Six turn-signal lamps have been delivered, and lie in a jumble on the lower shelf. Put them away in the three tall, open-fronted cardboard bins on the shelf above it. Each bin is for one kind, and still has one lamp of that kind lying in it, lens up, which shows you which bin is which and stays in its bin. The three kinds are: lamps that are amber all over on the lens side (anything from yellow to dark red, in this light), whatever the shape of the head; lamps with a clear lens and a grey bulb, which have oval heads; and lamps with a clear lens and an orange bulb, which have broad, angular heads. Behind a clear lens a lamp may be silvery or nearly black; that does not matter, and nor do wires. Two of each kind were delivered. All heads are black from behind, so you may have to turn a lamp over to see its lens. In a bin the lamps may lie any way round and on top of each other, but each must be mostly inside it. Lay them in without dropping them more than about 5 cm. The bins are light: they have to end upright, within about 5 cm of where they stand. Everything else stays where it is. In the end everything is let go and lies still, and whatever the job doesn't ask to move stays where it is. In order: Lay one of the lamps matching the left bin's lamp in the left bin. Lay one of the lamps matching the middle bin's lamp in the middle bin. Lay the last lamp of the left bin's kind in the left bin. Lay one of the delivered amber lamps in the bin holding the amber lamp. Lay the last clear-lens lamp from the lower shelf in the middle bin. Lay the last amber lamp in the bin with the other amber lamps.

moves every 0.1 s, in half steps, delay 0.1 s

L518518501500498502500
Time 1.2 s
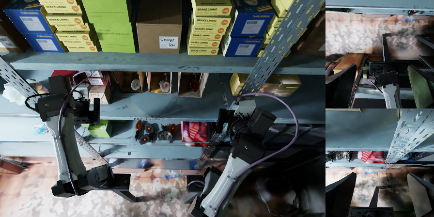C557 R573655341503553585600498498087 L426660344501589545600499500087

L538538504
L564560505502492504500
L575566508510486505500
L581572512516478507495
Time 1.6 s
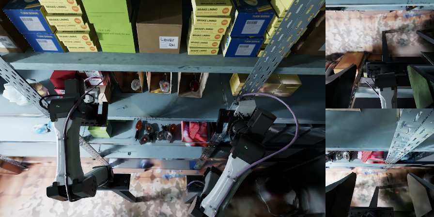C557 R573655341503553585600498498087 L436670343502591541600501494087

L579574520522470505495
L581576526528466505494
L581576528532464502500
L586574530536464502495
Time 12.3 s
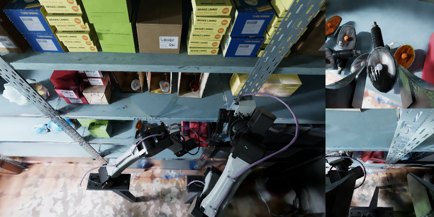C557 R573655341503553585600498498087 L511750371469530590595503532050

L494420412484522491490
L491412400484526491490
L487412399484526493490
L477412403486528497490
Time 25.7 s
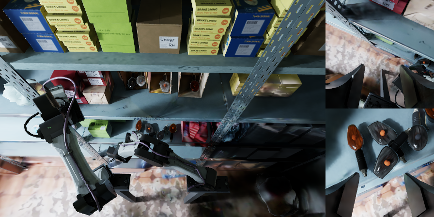C557 R469754361537541583590505457076 L405662351472566570592499538059

R536498506505498476500 L511516481492500494500
R536500506505498476500 L513516481492500494500
R536500506505498476500 L511516481492500494500
R536500506505500476500 L511516481492500494500
R536500506505500476500 L511516483492500494500
R536500506505498476500 L511516483492500494500
R536500506505498476500 L511516483492500494500
R536500504505498476500 L511516483492500494500
R536500506505500476500 L511516483492500494500
R536500506505500476500 L509514486494500496500
R536500506505498476500 L507510488
R536500506505498476500 L506506492
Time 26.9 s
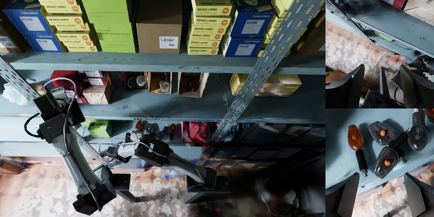C557 R469754361537541583590505457076 L406663349473568568592498538059

R536500504505498476500 L504506494
R536500506505500476500 L504506496
R536500506505500476500 L502504496
R539520512509502476500 L502504496
R541540520511504477500 L502504496
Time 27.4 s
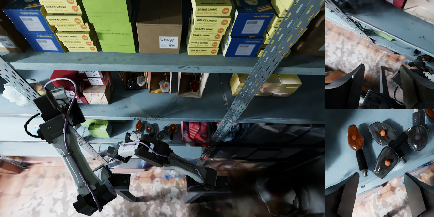C557 R469755361538540583590506457076 L406664349473568568592498538059

R546560530513506477500 L502504496
R550562532513506477500 L502504496
R544552532515506479500 L502504496
R531528524513504483500 L502504498
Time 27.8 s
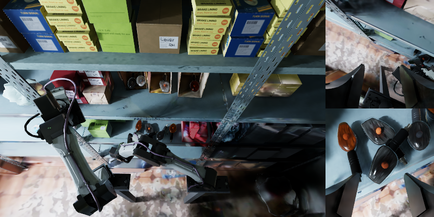C557 R473765364542537583588503453076 L406663349473568568592498538059

R525518523511500487500 L502506498
R527514521509498486500 L500506498
R529518523507498486500 L500508500
R535522520505498484500 L500508500
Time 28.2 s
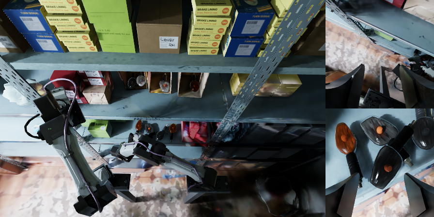C557 R471767368542537583587509452076 L407663349473568568592499538059

R539526516503498480500 L500508500
R537528512503498480500 L500508500
R533528510503498482500 L500508500
R533530510503498484500 L500508500
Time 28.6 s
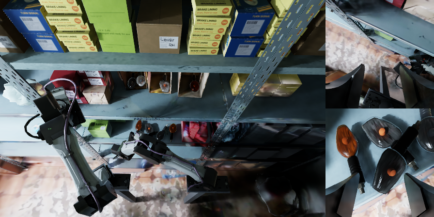C557 R471769369541537583587510452076 L407663349473568568592499538059

R533526510503498484500 L500508500
R534522506503498482500 L500508500
R538520502501498480500 L500506500
R538518500501498478500 L500504500
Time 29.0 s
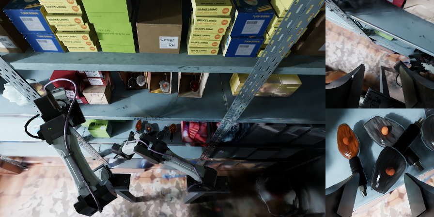C557 R471770371540538584587512453076 L407664348473568568592498538059

R540518498501500478500
R540516500501500478500
R540516500501500478500
R540516498501500478500
R540516498501500478500
R540516498501500478500
R540516498501500478500
R538516498501500478500
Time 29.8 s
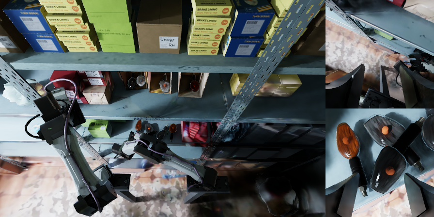C557 R471771371540537584587512453076 L407664348473568568592498538059

R536514498501500480500
R532514496497500482500
R528514495495500486500
R528514495493500486500
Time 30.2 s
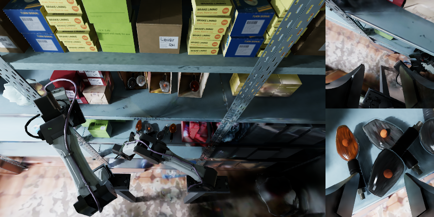C557 R472771371541534585588511453076 L407664348473568568592498538059

R528514495493500486500
R528516495493500486500
R528514495493500486500
R528514495493500486500
R528514495493500486500
R528516493493500486500
R528514493493500486500
R524514493493500488500
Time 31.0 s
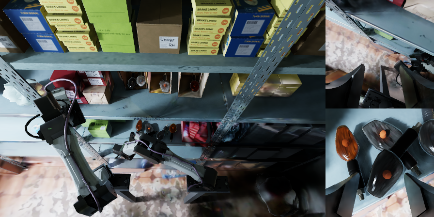C557 R473771371542533585588509453076 L407664348473568568592498538059

R520512493496500490500
R514508493496500492500
R512508493496500492500
R512506493496500494500
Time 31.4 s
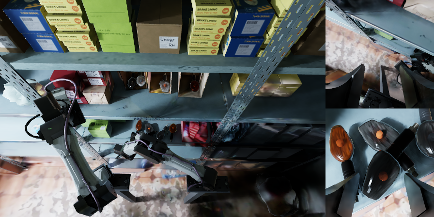C557 R474772371542533584588508453076 L407664348473568568592498538059

R510506494496500494500
R510504494496500494500
R510504494496500494500
R510506496496500494491
R512506497496500494491
R514508497496502494487
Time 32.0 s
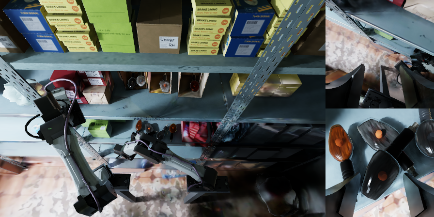C557 R474772371542533584588507453066 L407664348473568568592498538059

R514510497498502494492
R512510497498502494489
R510508498498502494493
R508502500498502496489
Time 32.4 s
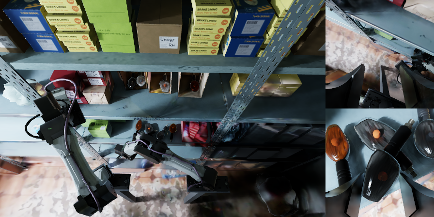C557 R475773371543533584588506453058 L407664348473568568592498538059

R506502498498502496490
R506502498498502498491
R506502498498502498491
R506500500
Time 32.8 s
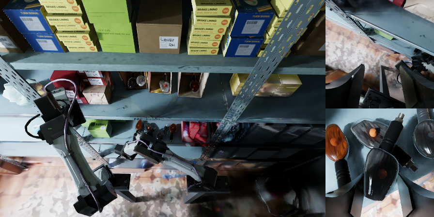C557 R476773371543533584588505453053 L407664348473568568592498538059

R506500500
R506500498
R506500498498500498460
R506500498
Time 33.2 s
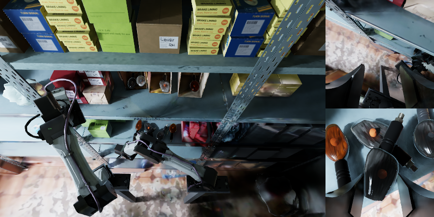C557 R476773371543533584588505453052 L407664348473568568592498538059

R506500498
R506502500
R506500500
R502482500
R500462500500500502490
R498436500
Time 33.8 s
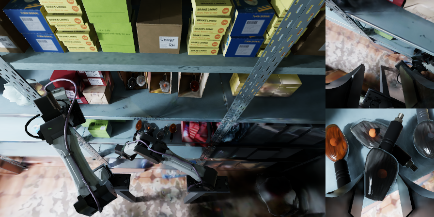C557 R477773371544532584588503453052 L407664348473568568592498538059

R490410502500500506490
R476390507502500510490
R471374511507498512490
R473394511506498510490
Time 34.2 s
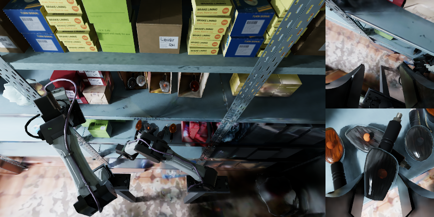C557 R477765371543534583588505452051 L407664348473568568592498538059

R482422509506498504490
R486446507
R492456504
R492456504
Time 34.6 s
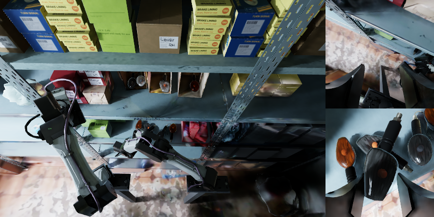C557 R476762371543535584588506453051 L407664348473568568592498538059

R490456504
R490456504
R490456504
R490456504
R490456504
R488456507
R486456507
R486456507504500504490
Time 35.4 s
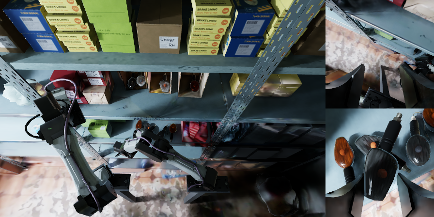C557 R477762371543534583588505453051 L407664348473568568592498538059

R486458507506500504490
R486458507506500504490
R484458507506500506490
R482458509506500506490
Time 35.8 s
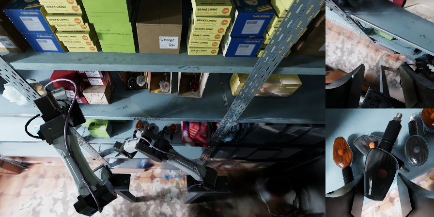C557 R477762370544534583588503453051 L407664348473568568592498538059

R482458509506500506490
R482458509506500506490
R480458509506500508490
R480458509506500508490
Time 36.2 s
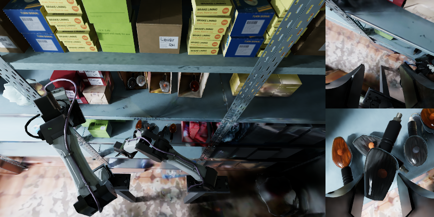C557 R477762370544534583588503453051 L407664348473568568592498538059

R480458509506500508490
R480458509506500508490
R480458509506500508490
R480458509506500508490
R480460509506500508490
R482466509506500508490
R486480507506500506490
R494490502
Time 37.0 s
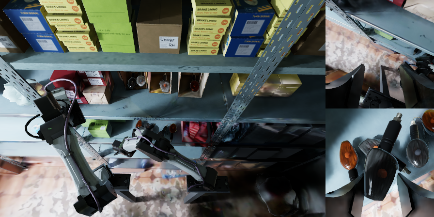C557 R475757371543534584588506453051 L407664348473568568592498538059

R496494502
R496496502
R503476484500496502490
R510458465498494502490
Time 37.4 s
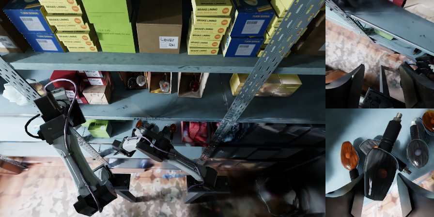C557 R476757371543534583588506452051 L407664348473568568592498538059

R523432443494488504490
R520418427492484508490
R520414411491478510490
R515416409493476512490
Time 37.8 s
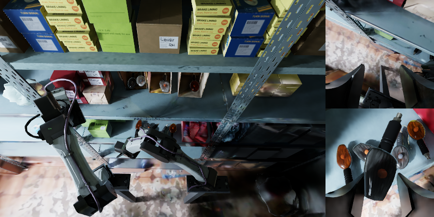C557 R483742362538537585590504457051 L407664348473568568592498538059

R519420407493472510490
R521422409495472510490
R520420411496468508490
R520418413496466506490
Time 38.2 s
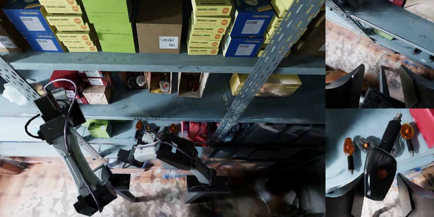C557 R488725347524540588595509471051 L407664348473568568592498538059

R518412417500462502490
R518408421502460496490
R517402437503462490490
R520400451507464484490
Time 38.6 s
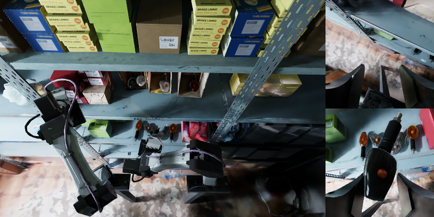C557 R489706334502541591598516490051 L407664348473568568592498538059

R519402483509470478490
R516406507511476473490
R504408546511484475490
R488404573509488480490
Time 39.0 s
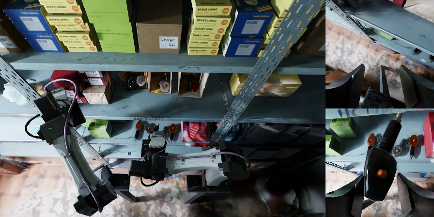C557 R493690332493539592599509504051 L407664348473568568592498538059

R475402601509490490490
R458402612508488498490
R452410621510486501490
R448410629512484503490
